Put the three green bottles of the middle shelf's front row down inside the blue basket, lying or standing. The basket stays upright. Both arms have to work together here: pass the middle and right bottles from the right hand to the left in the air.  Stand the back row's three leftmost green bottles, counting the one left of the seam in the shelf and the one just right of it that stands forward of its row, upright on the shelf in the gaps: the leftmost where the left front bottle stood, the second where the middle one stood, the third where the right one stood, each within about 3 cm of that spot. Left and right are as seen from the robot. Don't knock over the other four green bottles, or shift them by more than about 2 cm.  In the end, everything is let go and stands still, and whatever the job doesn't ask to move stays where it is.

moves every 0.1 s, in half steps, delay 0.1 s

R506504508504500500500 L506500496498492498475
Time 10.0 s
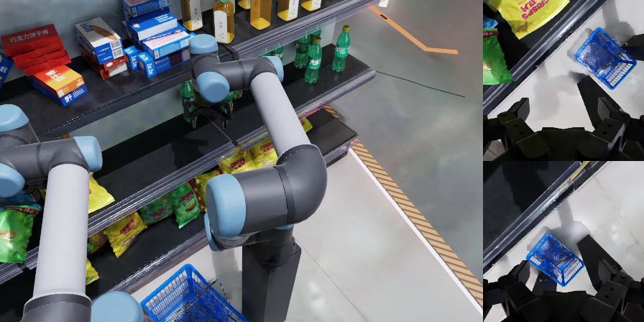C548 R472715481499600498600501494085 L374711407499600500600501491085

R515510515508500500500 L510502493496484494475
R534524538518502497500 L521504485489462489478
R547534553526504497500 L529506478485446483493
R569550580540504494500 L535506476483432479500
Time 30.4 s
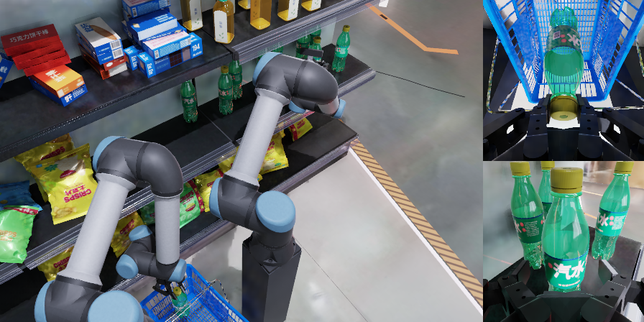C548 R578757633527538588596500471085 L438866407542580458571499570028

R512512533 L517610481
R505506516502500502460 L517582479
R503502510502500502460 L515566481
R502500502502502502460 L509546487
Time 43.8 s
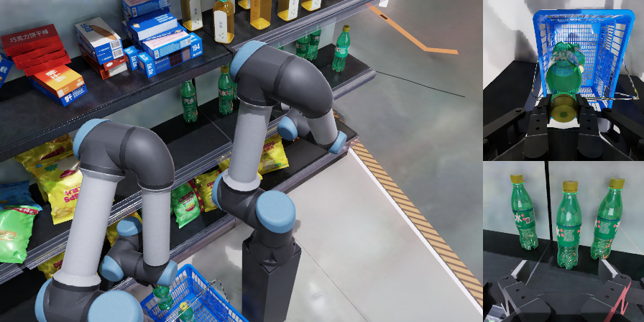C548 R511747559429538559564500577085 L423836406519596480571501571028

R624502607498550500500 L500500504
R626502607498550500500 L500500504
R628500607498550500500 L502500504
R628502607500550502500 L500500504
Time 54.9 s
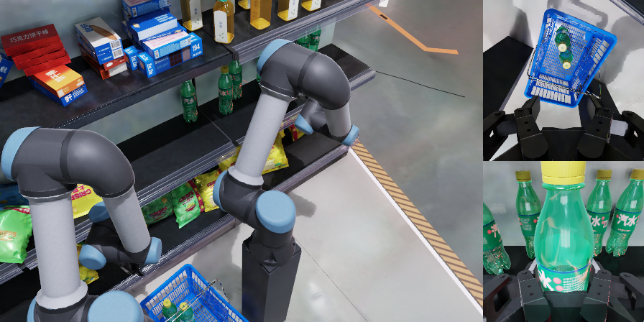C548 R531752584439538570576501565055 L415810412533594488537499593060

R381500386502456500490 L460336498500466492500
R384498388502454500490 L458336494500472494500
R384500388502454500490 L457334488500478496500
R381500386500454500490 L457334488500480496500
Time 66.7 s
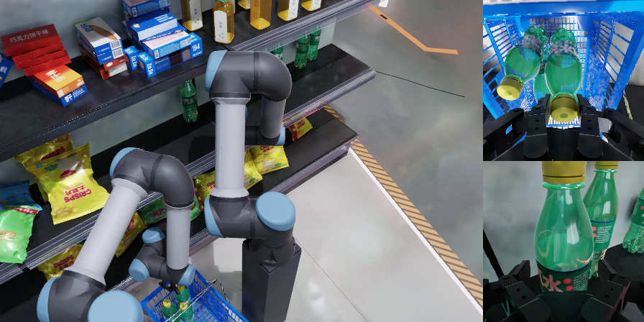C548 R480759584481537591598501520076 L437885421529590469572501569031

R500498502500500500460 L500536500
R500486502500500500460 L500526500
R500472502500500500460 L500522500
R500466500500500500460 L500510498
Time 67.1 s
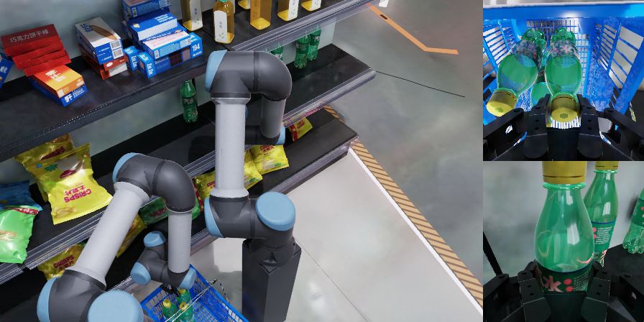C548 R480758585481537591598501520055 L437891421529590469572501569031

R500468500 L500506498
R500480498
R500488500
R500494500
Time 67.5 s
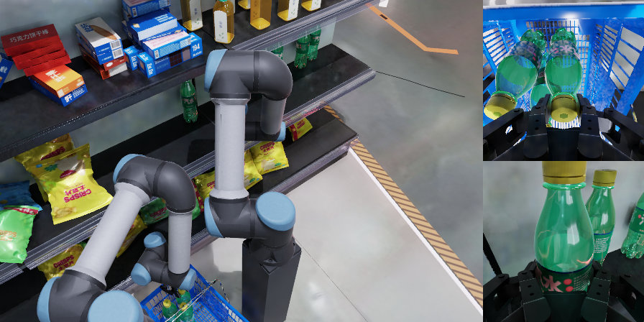C548 R480754585481538591598501520055 L437892421529590469572500569031

R500496500
R500496500
R500494500
R500496500
R500496500
R500496500
R500496500
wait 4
R514498495500502500490 L498498500500500500529
R526500491500504500490 L498498502500500500529
R565500486500508500490 L498496502500500500529
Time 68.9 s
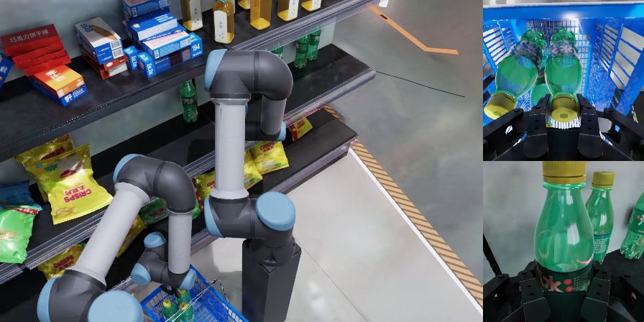C548 R481753584482537591598501519055 L437892421529590469572501569035

R593500483500512498490 L498494504500500500521
R634498494500516498490 L496482508502500500508
R651498510500518500490 L493472512
R660498539500520500490 L489446517
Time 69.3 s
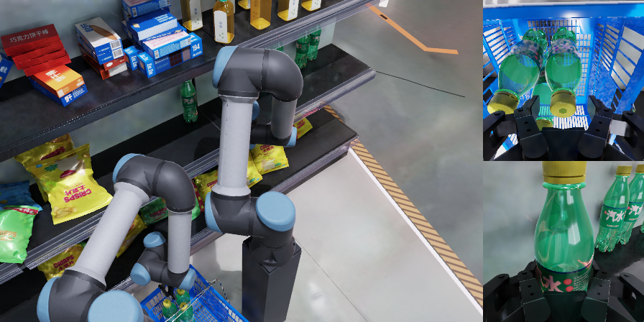C548 R499753583489538592599500511055 L436891421529590469572501569060

R653500557500518500490 L487430519
R643500584500516500490 L497398510
R636502595500514500490 L506380502
R630502605500514500490 L510358495
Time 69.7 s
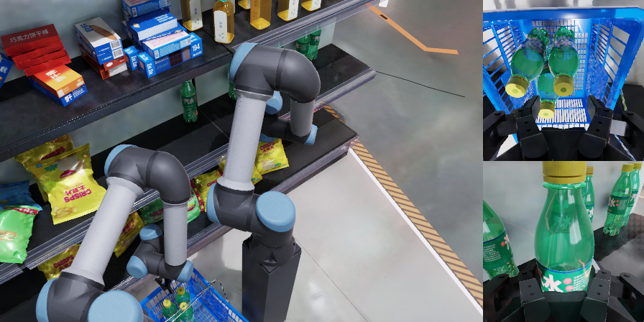C548 R526753594500537593600501500055 L435877422529591469572501569060

R628504607500514500490 L510352497
R628504609500514500490 L508360500
R628506609500514500490 L506374502
R626506605498514500490 L502402502
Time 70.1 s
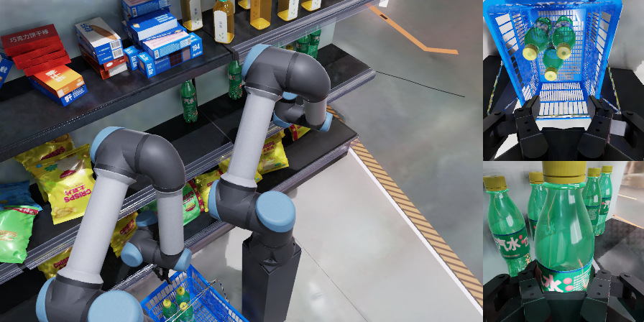C548 R549752613508537593600501492055 L436853421529591469572501569060

R624508603498514500490 L502418502
R611506590498512500490 L502446504
R599508581500510500490 L502462504
R573512560500508500490 L502482504
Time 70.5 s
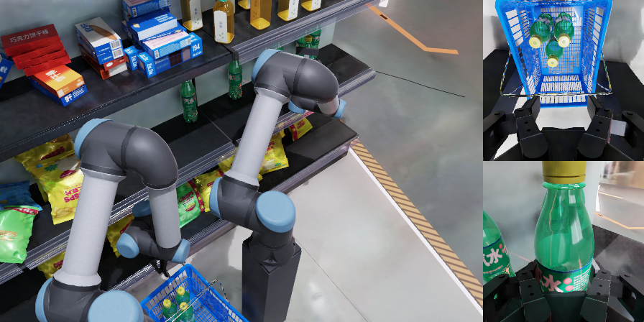C548 R570752631515538592599500484055 L436840421529591469572501569060

R559516549500506500490 L500490502
R533526524 L500496504
R519532513 L500496504
R506532502 L502496504
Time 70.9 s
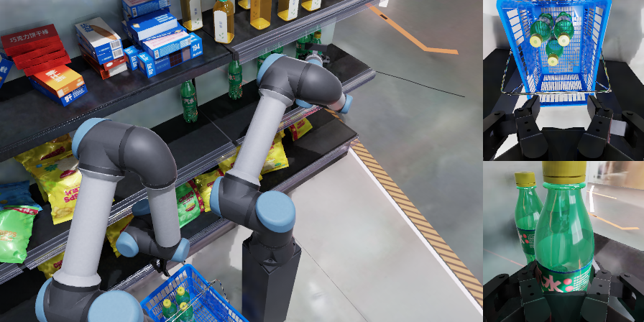C548 R579754639518537591598500481055 L436838421529591469572501569060

R504526502 L502496504
R502516500 L500496504
R502512500 L500496504
R502506500 L500496504
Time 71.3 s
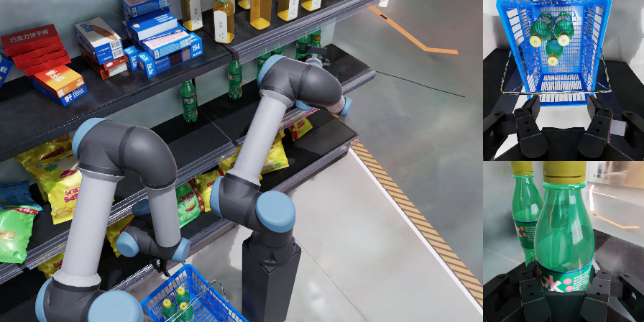C548 R580757639518537591598500481055 L436838421529591469572501569060

R502506500 L500496504
R502504500 L500496504
R500504500 L500498504
L500498502
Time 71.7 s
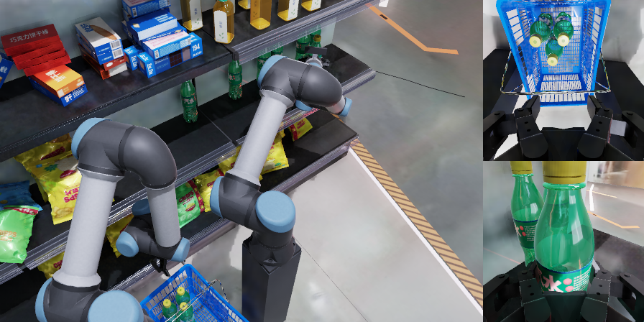C548 R580758639518538591598500481055 L436838421529591469572500569060

hold
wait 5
R500500500500500500530
R500500498500500500530
R500500496500500500530
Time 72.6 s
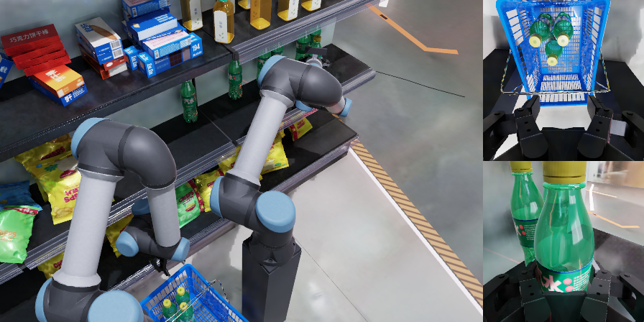C548 R580758639518538591598500481059 L436838421529591469572500569060

R500500494500500500523
R497494482500500500511
R494486470
R480470437
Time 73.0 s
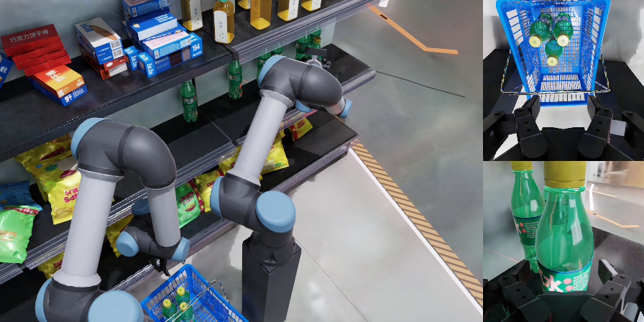C548 R579758637518538591598500481085 L436838421529591469572500569060

R469458414
R436454397500498500500
R412456401500494500500
R375468413500492500500
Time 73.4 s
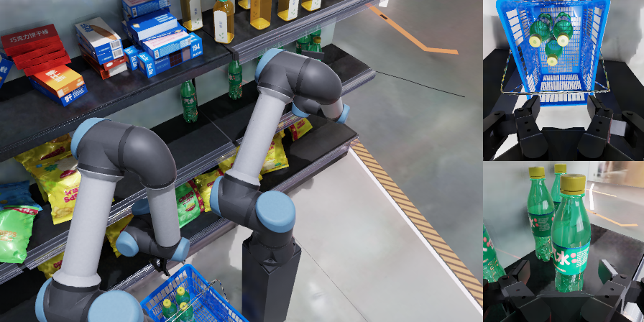C548 R572753622517538591598501481085 L436838421529591469572500569060

R357476424502490498500
R342484433502490498500
R344486433500490500500
R342486433500490500500
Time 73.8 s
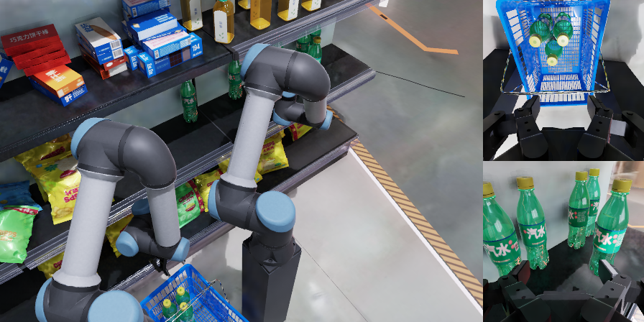C548 R546750609512538592599500487085 L436838421529591469572500569060

R344486433500490500500
R344486433502490500500
R344486433500490500500
R356488438500492500500
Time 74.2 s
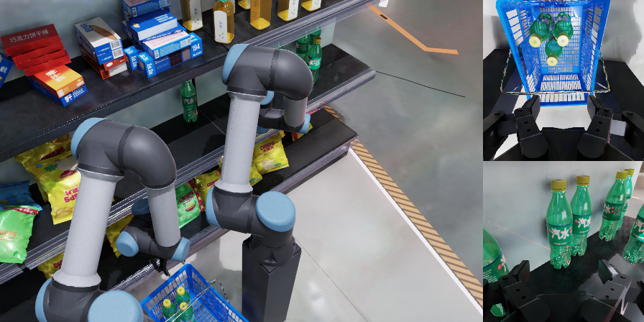C548 R518748597506538592600500494085 L436838421529591469572500569060

R371488443500492500500
R399490456
R416490463500494500500
R445492475
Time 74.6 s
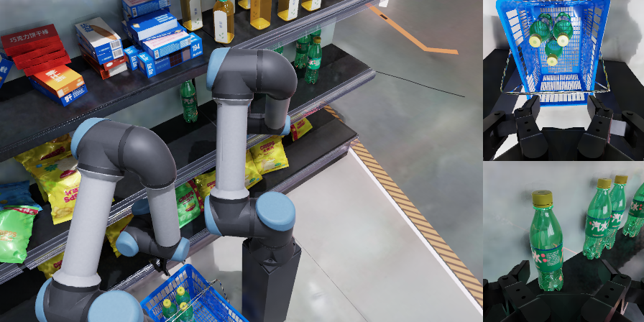C548 R496747588502538593600500498085 L436838421529591469572500569060

R463492480
R483494491
R494496494
R500496498
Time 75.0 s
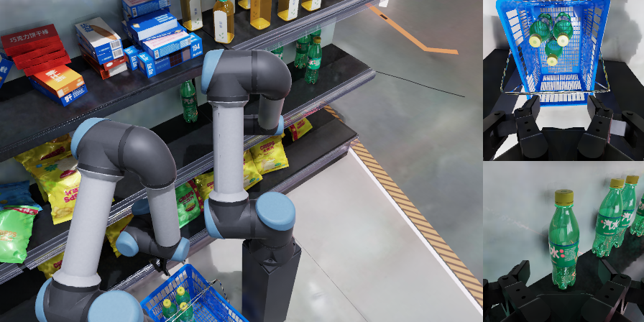C548 R490746585500538592600500499085 L436838421529591469572500569060

R500496498
R500498498
R500496498
R500496498
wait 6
R501508510
R501514524
R501532554
R502542574
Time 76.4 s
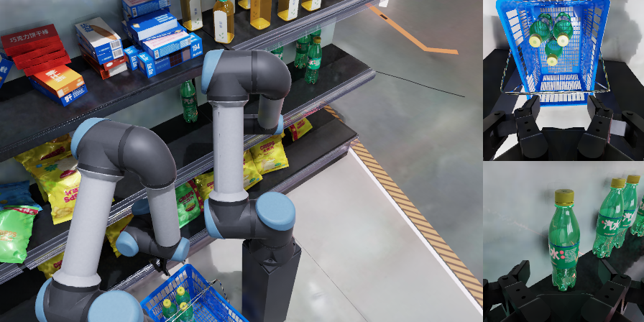C548 R489747588500538593600500499085 L436838421529591469572500569060

R503548582
R502542578
R502536572
R502532568
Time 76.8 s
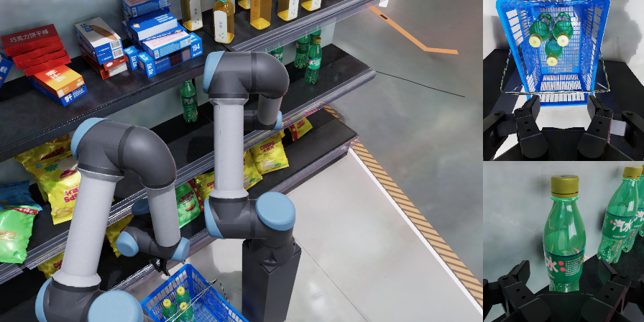C548 R490754601501538593600500499085 L436838421529591469572500569060

R503524550
R502520536
R501512520500500500460
R501510512500500500460
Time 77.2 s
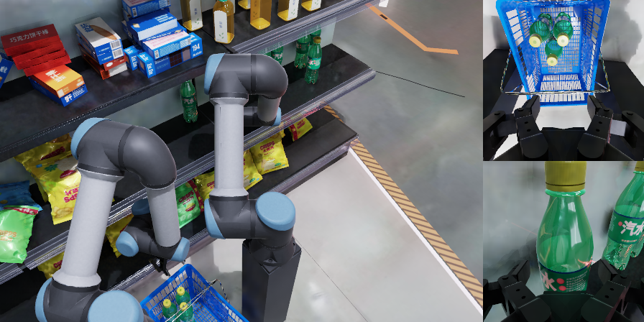C548 R490758610501538593600500499085 L436838421529591469572500569060

R500504504500500500460
R500504502500498500460
R502490502500500500460
R502478502500500500460
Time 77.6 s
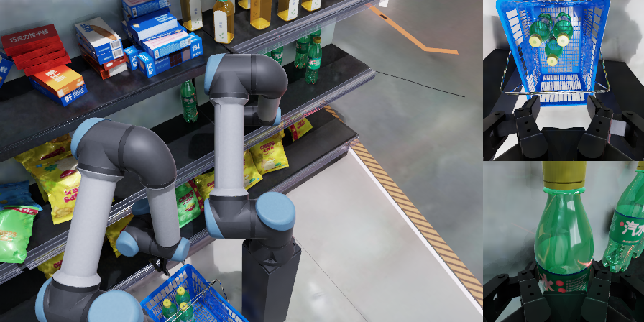C548 R490758610500538593600500500055 L436838421529591469572500569060

R502470502500500500460
R500474502
R500484502
R500494500
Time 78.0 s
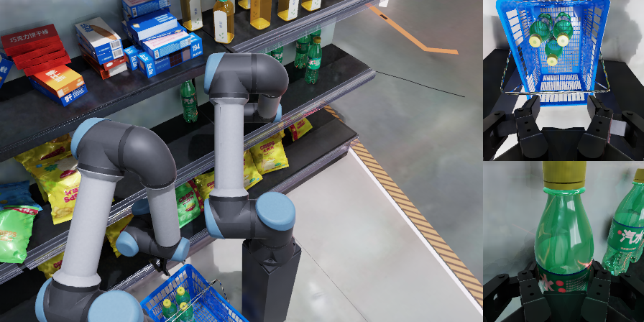C548 R490754611500538593600501500055 L436838421529591469572500569060

hold
hold
R514498497
R526498493
R561498485
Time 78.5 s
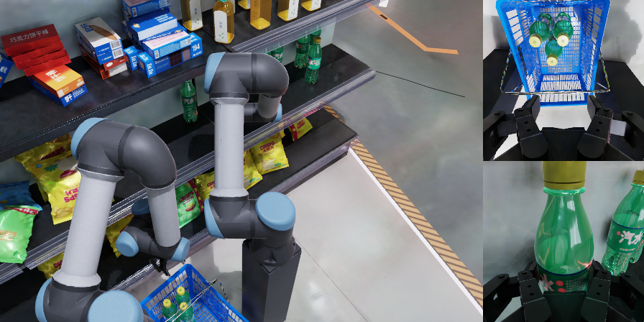C548 R491753610500538593600501500055 L436838421529591469572500569060

R585498477
R623498475
R641498478500496500490
R658498489
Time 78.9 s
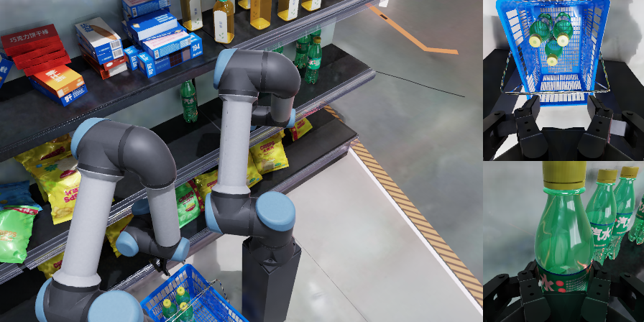C548 R507753606500538593600501500055 L436838421529591469572500569060

R660498495
R659498509
R659498515
R658498525500498500490
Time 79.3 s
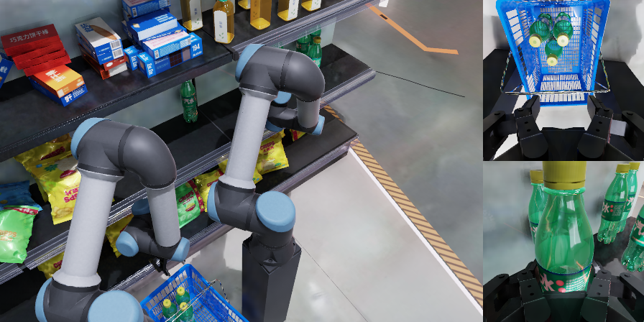C548 R536753606499538593600501501055 L436838421529591469572500569060

R658500527
R658502531500496500490
R658504531
R656506537
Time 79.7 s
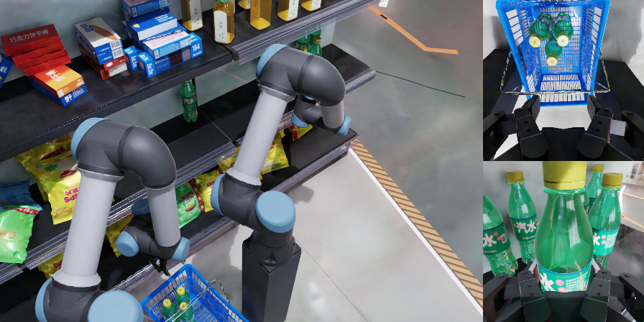C548 R564752611497538593600501503055 L436838421529591469572500569060

R653506543
R646504562
R639504576500498500490
R620506603
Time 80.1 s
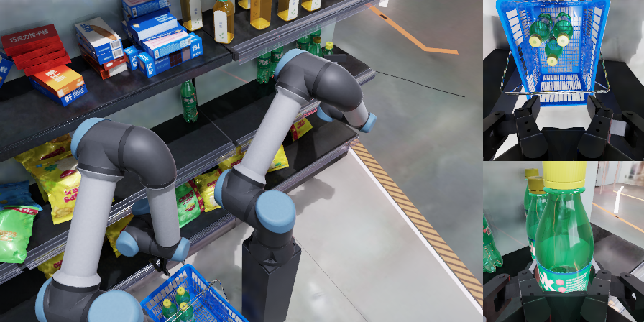C548 R591752620497538593600501503055 L436838421529591469572500569060

R603506618
R574506632
R556506635
R539510622
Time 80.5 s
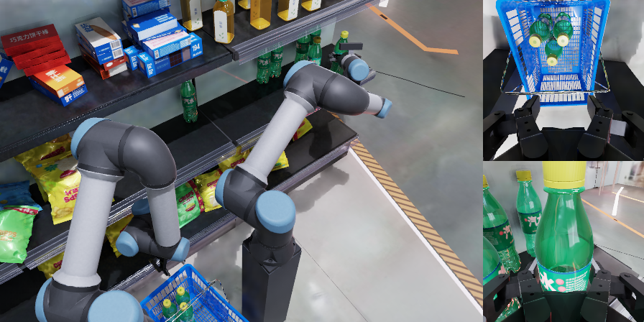C548 R609752641496538593600501504055 L436838421529591469572500569060

R534510608
R525514581
R518516565
R508528534
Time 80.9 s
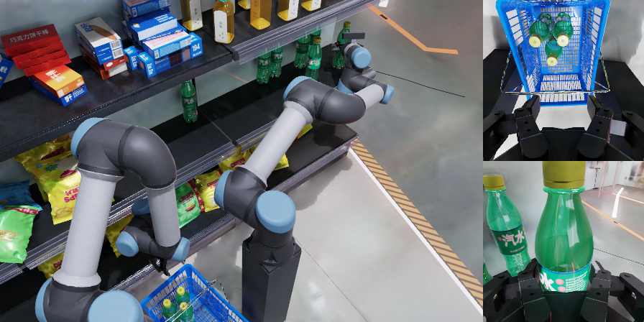C548 R614752660496537593600501504055 L436838421529591469572500569060

R503532516
R500532500
R500526500
R500518500
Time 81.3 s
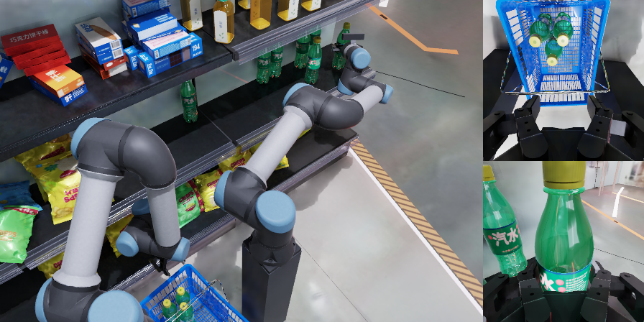C548 R615756663496537593600501504055 L436838421529591469572500569060

R500516500
R500510500
R500510500
R500510500
R500510500
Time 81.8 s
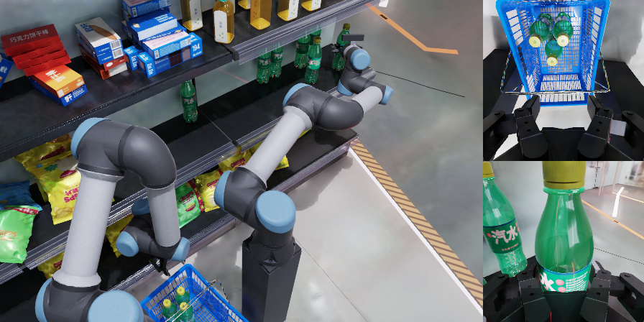C548 R615757663496538593600501504055 L436838421529591469572500569060

R500506500
hold
hold
hold
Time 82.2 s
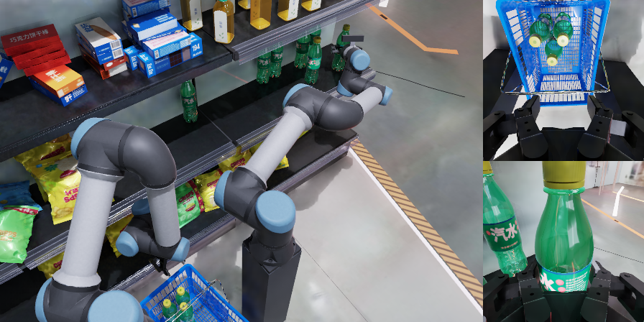C548 R615758663496538593600501504055 L436838421529591469572500569060

R500500500500500500530
R500500498500500500530
R502500496500500500530
R502500494500500500523
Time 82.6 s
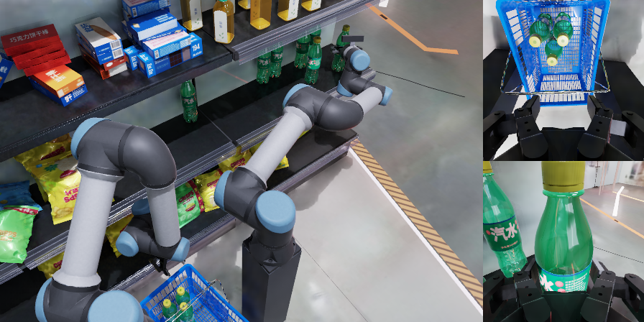C548 R615758663496538592600501504068 L436838421529591469572500569060

R501488484500500500511
R502480472
R500464436
R499456408
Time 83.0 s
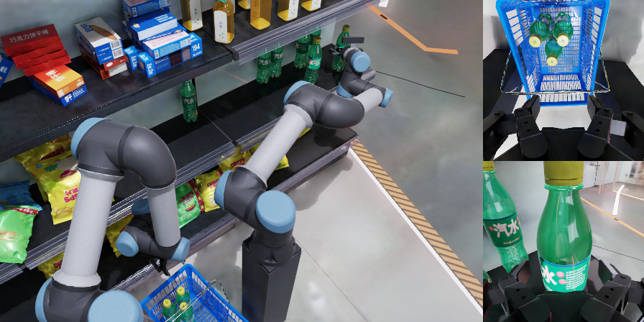C548 R615758659496538592600502504085 L436838421529591469572500569060

R481450371
R466450356
R441460347
R428470352
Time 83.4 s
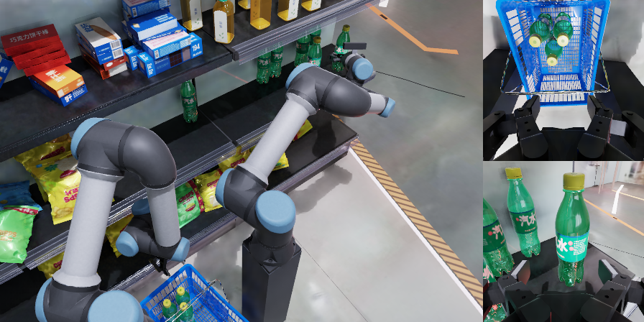C548 R610752637496538592600502504085 L436838421529591469572500569060

R408478363502498498500
R397480372
R379482387502494498500
R370486395502494498500
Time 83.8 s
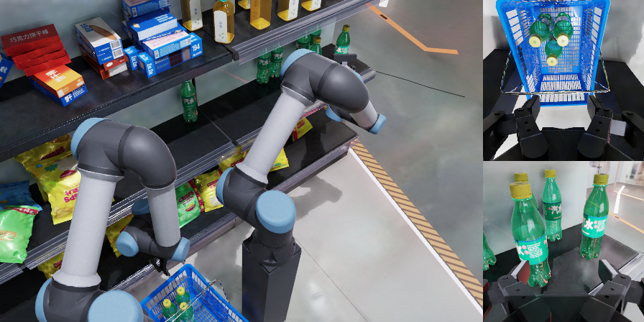C548 R594750612495538592600501505085 L436838421529591469572500569060

R359486410502492500500
R353488418500492500500
R348488428500492500500
R346490433500492498500
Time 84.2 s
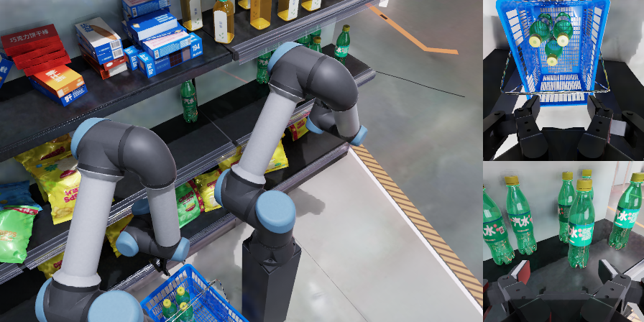C548 R569748596491538592600501509085 L436838421529591469572500569060

R344490435502492498500
R344492435500492500500
R344492433500492500500
R344492435500492500500
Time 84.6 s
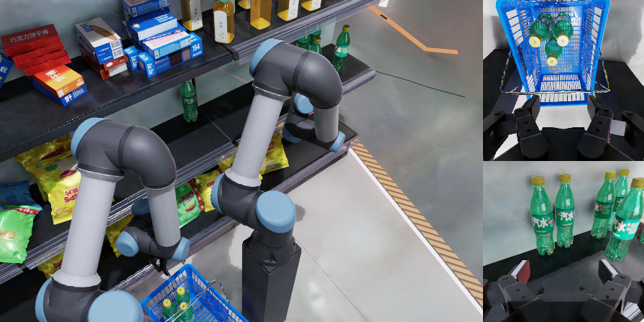C548 R540748584487538592599501514085 L436838421529591469572500569060

R344492435502492500500
R344494435502492500500
R344494433500492500500
R344494433500492500500
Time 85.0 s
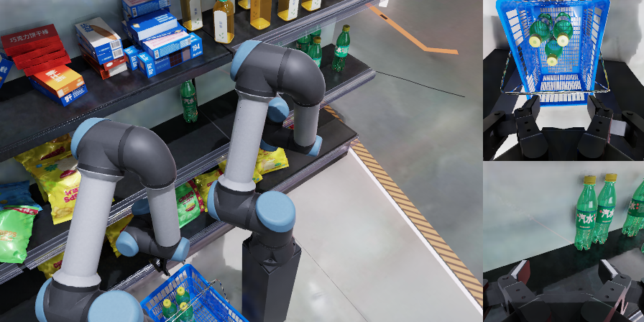C548 R512747573482537591598501519085 L436838421529591469572500569060

R346492433500492500500
R346494433500492500500
R346492435500492500500
R346494435500492500500
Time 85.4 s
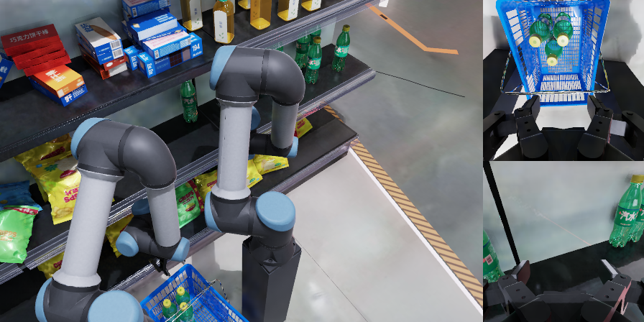C548 R484747561477538590597501524085 L436838421529591469572500569060

R360494440502492500500
R375494443502492500500
R401494455
R418496465500496500500
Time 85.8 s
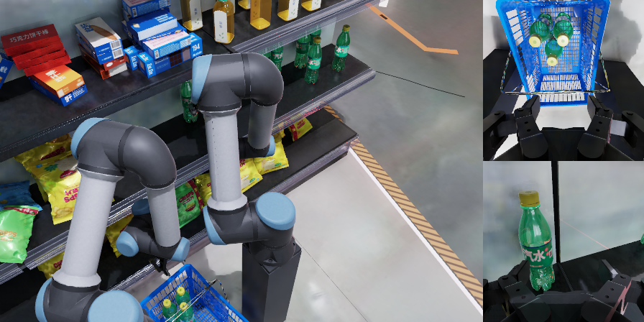C548 R459746551473537589596501529085 L436838421529591469572500569060

R447498477
R463498484
R486498493
R494498498
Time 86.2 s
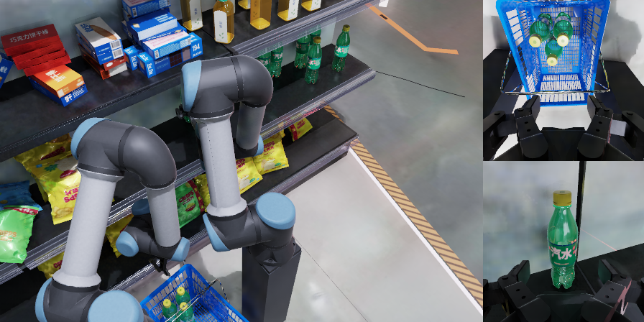C548 R450746547472537588595501530085 L436838421529591469572500569060

hold
hold
R497506512
R493514522
R485530551
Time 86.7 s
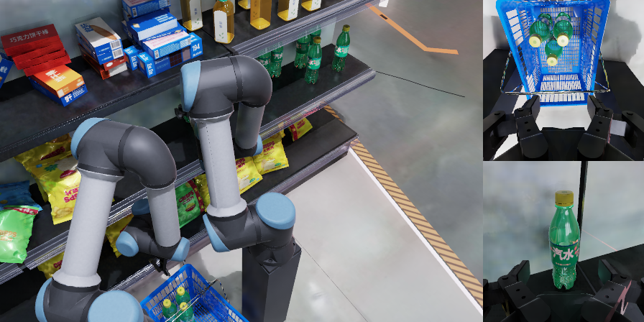C548 R449746548472537588595501530085 L436838421529591469572500569060

R480540569
R476544579
R478540571
R480532565
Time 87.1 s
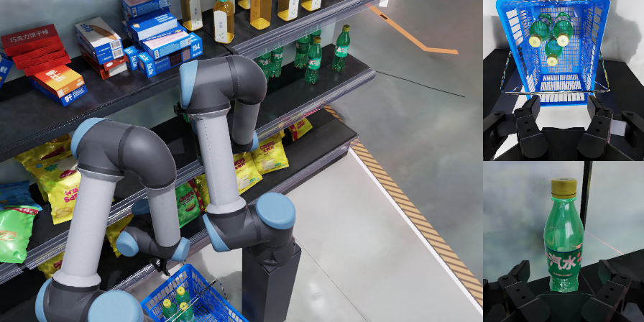C548 R446753560472537588595501530085 L436838421529591469572500569060

R482528563
R485520547
R490516533
R495508514500500500460
